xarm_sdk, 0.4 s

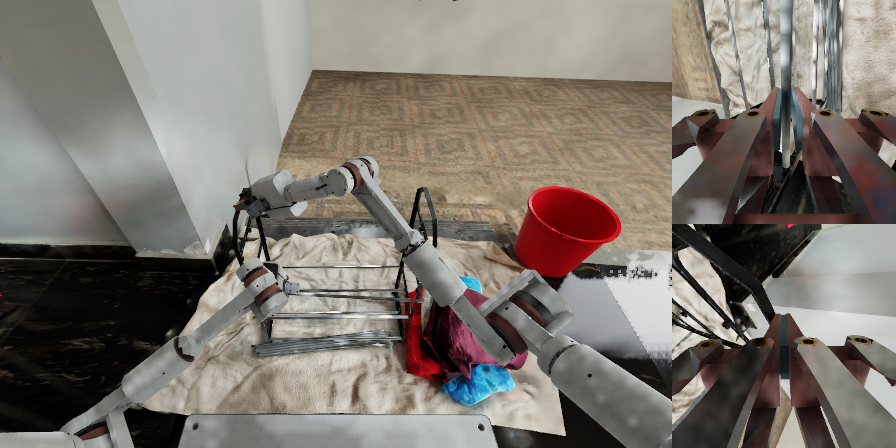R 662 224 561, 44 71 -55, 28 47 84, 0. L 583 140 319, 43 -4 -90, -90 5 -43, 8. Base. Camera 113 1 1051, 71 0 -71, 0 -100 0
right.set_servo_cartesian([662.1, 223.6, 560.7, 123.2, 0.0, 148.7])
right.set_gripper_position(0)
left.set_servo_cartesian([582.8, 140.1, 318.8, -154.2, -0.5, -93.7])
left.set_gripper_position(87)
base.move(0.0, 0.0, 0.0)

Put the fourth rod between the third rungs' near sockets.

right.set_servo_cartesian([661.4, 222.7, 557.0, 125.0, 0.2, 148.7])
left.set_servo_cartesian([583.3, 142.7, 319.1, -154.2, -0.4, -93.8])
left.set_gripper_position(0)
base.move(0.1, 0.1, 0.0)
